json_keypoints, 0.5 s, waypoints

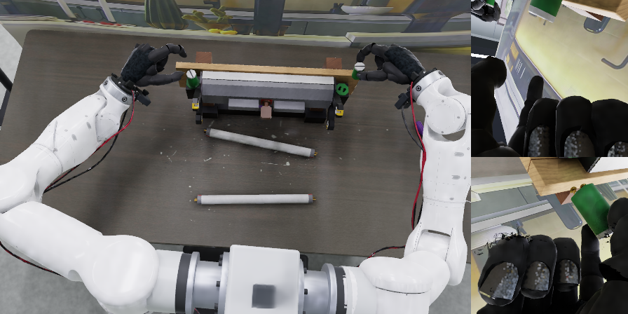R 541 -222 350, -4 93 -36, -100 -3 4, 17, tips 9 -141 201, 7 -164 192, 2 -128 109, 15 -127 98, 24 -125 89. L 507 205 361, -5 -99 -10, 92 -9 38, 30, tips -16 139 192, -8 172 187, -18 123 105, -6 123 92, 0 126 80. Camera -41 48 1253, 34 1 -94, 7 -100 1
{"right": {"points": [546.2, -334.2, 392.7, 560.1, -221.9, 348.8, 522.7, -223.0, 350.2], "thumb": [9.1, -140.9, 200.7], "index": [7.4, -163.8, 191.8], "middle": [2.3, -128.3, 109.4], "ring": [15.1, -127.2, 97.9], "little": [24.3, -125.1, 89.4]}, "left": {"points": [512.7, 324.3, 373.2, 529.5, 203.0, 370.6, 483.8, 207.2, 351.6], "thumb": [-15.5, 138.9, 192.2], "index": [-7.6, 172.3, 187.0], "middle": [-18.2, 122.7, 104.9], "ring": [-6.2, 123.0, 92.4], "little": [-0.3, 126.0, 80.1]}}

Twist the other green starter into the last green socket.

{"right": {"points": [531.5, -322.2, 377.8, 539.5, -207.1, 343.2, 519.5, -207.4, 343.6], "thumb": [9.0, -141.0, 200.6], "index": [7.3, -163.9, 191.9]}, "left": {"points": [512.8, 324.3, 373.4, 530.9, 202.8, 371.4, 482.6, 207.3, 351.2], "thumb": [-15.4, 138.8, 192.2], "index": [-7.5, 172.1, 187.0], "ring": [-6.0, 123.0, 92.6]}}
